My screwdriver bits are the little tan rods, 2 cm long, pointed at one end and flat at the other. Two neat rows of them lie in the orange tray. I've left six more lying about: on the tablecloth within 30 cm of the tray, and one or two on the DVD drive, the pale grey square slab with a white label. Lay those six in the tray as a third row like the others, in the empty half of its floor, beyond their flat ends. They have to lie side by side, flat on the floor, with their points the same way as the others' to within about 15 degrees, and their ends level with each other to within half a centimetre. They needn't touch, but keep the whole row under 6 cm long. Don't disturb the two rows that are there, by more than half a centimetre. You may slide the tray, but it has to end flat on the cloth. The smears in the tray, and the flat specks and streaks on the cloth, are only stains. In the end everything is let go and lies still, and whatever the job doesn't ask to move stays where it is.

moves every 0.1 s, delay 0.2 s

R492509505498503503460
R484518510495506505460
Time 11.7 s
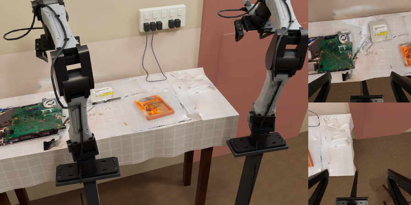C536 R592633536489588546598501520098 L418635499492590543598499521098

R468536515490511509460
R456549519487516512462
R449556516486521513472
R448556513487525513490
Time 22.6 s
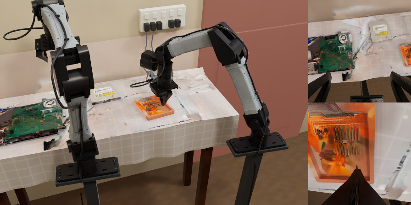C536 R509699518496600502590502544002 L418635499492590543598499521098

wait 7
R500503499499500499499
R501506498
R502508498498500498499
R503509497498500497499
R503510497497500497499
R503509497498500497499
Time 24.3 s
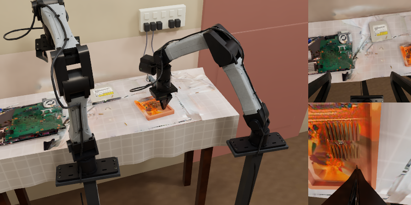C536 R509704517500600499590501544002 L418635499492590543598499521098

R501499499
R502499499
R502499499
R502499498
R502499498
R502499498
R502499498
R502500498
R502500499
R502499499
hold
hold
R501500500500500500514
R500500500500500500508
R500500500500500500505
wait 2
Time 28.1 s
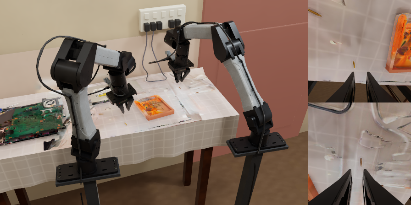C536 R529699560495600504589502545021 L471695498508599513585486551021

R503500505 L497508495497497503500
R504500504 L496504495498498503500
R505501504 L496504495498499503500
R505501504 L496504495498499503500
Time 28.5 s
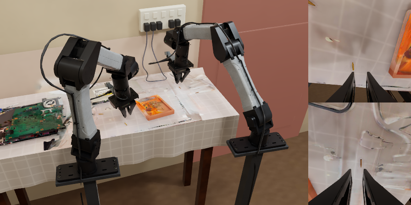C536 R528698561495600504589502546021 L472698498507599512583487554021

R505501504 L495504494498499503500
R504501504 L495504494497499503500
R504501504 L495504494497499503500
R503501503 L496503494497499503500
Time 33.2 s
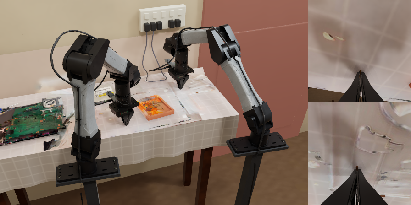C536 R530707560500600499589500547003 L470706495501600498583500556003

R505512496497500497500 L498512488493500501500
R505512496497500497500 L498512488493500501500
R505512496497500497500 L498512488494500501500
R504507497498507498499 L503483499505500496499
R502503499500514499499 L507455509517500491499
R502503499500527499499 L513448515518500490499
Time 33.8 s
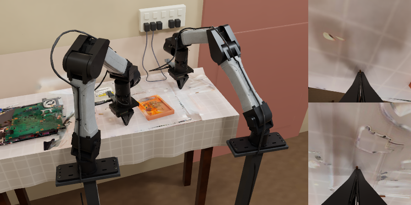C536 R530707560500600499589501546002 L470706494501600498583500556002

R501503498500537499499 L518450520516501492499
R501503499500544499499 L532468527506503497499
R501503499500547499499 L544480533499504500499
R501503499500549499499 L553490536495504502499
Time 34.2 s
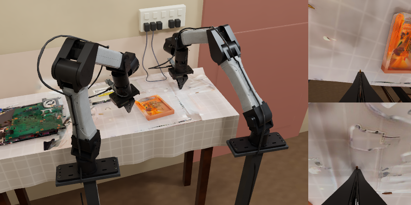C536 R530707560500600499598500521002 L476691501511598517583482553002

R501503499500550499499 L555497533494504504499
R501503499500551499499 L548506522492503506499
R501503499500551499499 L542512515491502507499
R501503499500547499499 L529519507491501508499
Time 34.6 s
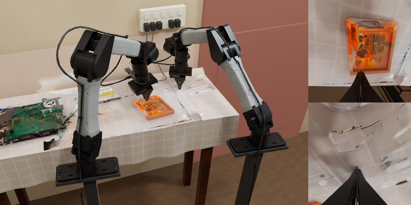C536 R529707560499600499597500476002 L496689515512598514587483547002

R501503499499543499499 L520523502491500508499
R501503499499535499499 L508522496492500508499
R501503499499529499499 L501519495493499508499
R501503499499520499499 L497511495495499506499
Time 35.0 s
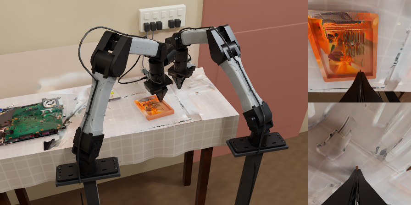C536 R529707560499600499579500439002 L506697518507599507589490545002

R501503499499512499499 L496504497497499504499
R501503499499507499520 L496501497498499503499
R501503499499504499520 L497500498498499503499
R501503499500503499515 L497500498498499503499
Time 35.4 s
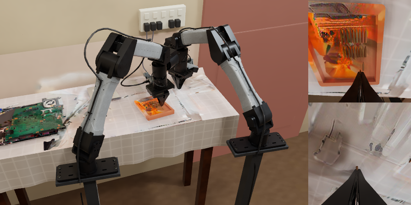C536 R529707560500600499570500429004 L506699518505600504589494546002

R500503500 L497500498498499503499
R500503500 L497501498498499503499
R500503500 L497501497498499503499
R500503500 L497501497499499503499
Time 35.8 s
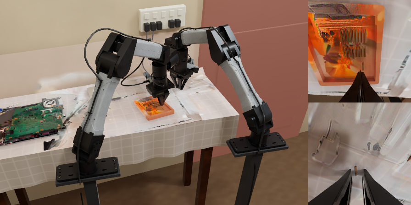C536 R529707560500600499569499428020 L506699518504600504589494546002

R500503500 L497501497
R498479504505502503500 L498501498
R495455508510501506500 L499501498
R494447509512496507500 L499501498
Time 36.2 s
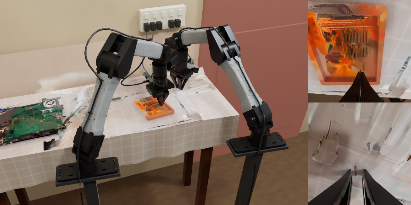C536 R529707560500600499569499427020 L506699518503600504588496547002

R495439509513490508500 L499501498
R496444507513476505500 L499501498
R498455505512464502500 L499501498
R500468503510456499500 L499501498
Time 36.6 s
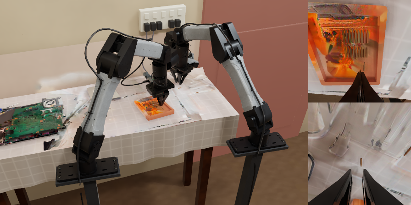C536 R528698562495600505572507431021 L506699518503600504588496547002

R500475502509451498500
R501477502508449497500
R501477502508448497500
R501477502509448497500
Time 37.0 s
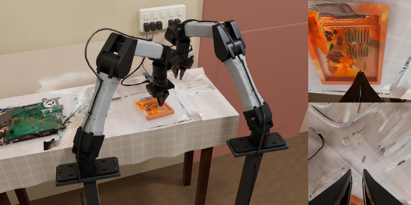C536 R528694562493599508593509464021 L506699517502600503588497547002

R501477502509448497500
R500477502508448497500
R500476502509448497500
R500476503509447497500
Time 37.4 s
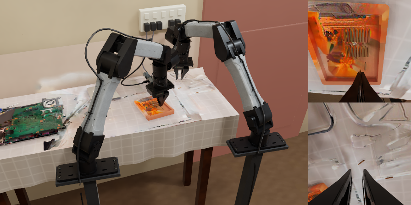C536 R528695563493599508599506512021 L506699517502600503588497547002

R500476503509447497500
R500476503508447497500
R500476503508448497500
R500476502508448497500
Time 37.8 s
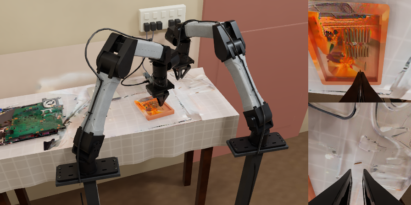C536 R529695563494599508578500563021 L506699517502600503588497547002

R500476502508448497500
R499476502508447497500
R499476502508447498500
R499476502507447498500
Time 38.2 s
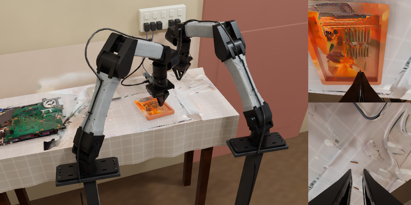C536 R529695563495599508544495590021 L506699517502600503588497547002

R499476502507447498500
R498476502507448498500
R498477501507449498500
R498482501505452498500
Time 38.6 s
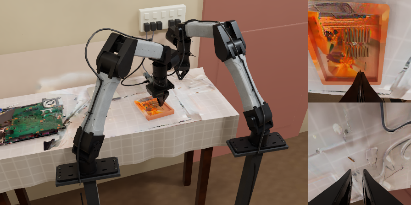C536 R530695564495600509489491599021 L506699517502600503588497547002

R498486501504456498500
R499495500502463498500
R500504499499468498500
R500509498498477498500
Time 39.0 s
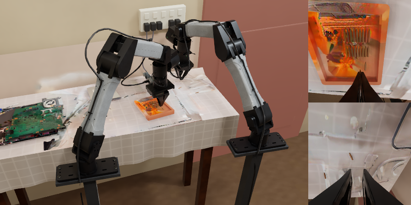C536 R530695564496600509449490586021 L506699517502600503588497547002

R500515497496485498500
R499508497497491499500
R498501498498495500500
R498494499500497502500
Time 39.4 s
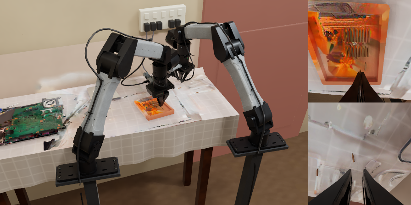C536 R530700564498600505434495575021 L506699517502600503588497547002

R497492499
R498492499
R498492498
R499492498
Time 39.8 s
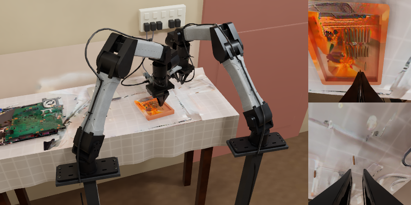C536 R530701564498600505433495574021 L506699517502600503588497547002

R499492497
R499492497
R499492497
R499492497
R499492497
R499492497
R499492497
R499492497
R499492497
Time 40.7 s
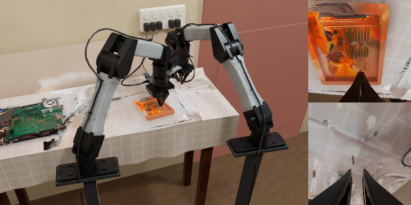C536 R530701564498600505433495574021 L506699517502600503588497547002

R500492498
R500492499
R500492499
R500492499
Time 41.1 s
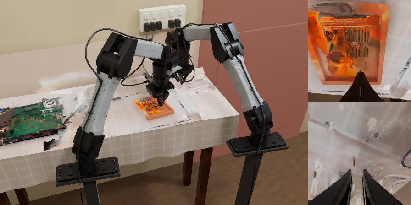C536 R530701563498600504432496573021 L506699517502600503588497547002

R500492500
R499492499
R500492499
R499492499
R499492500
R500501498498499500500 L501508500498500500499
R500508496497498499500 L502514499497500500499
R499511496496498499500 L502517499497500500499
R500515496496498499500 L503511501
R500519495495499498500 L504504502
R501522495495499498500 L504500502
R501523495494500497500 L504500502
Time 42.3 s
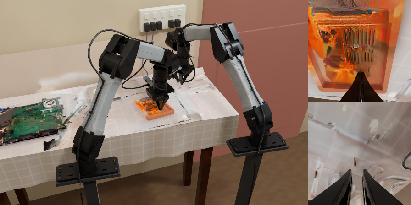C536 R530701563497600503431496572021 L505704517499600500588501547002

R502522495495500497500 L504500502
R502521495495500497500 L504500502
R501519496495500498500 L504500502
R501518496496500498500 L503500501
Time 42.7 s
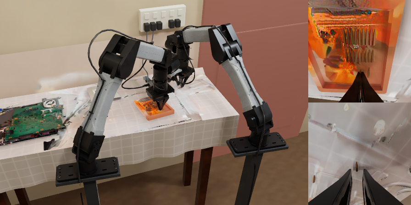C536 R530705562499600500431499572021 L505704517500600500588500547002

R501516496496500498500 L502500501
R501513497497500498500
R501512497497500498500
R501512497497500498500
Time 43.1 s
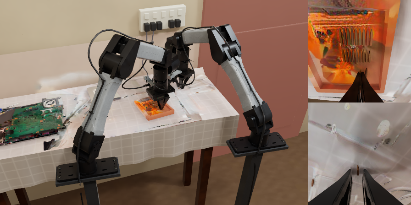C536 R531706562500600499431501572021 L506704517501600500588499547002

R501512498497500498500
R501512497497500498500
R501512498497500498500
R501511498497500499500
R501511498497500499500
R501511498497500499500
R501511498497500498500
R501511498497500498500
R500511498
R501511498
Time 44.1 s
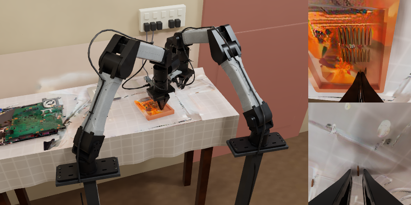C536 R531707561500600498431501572021 L506704517502600500588498547002

R501511498
R501511498
R500511498
R500511498
R501511498
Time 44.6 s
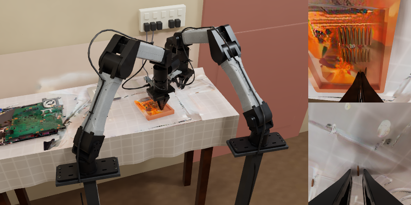C536 R531707561500600498431502572021 L506704517502600500588498547002

R501511498
R501511498
R501511498
R501511498
R501511498
R501510498499500499491 L500500500500500500514
R500510498499500499491 L500500500500500500508
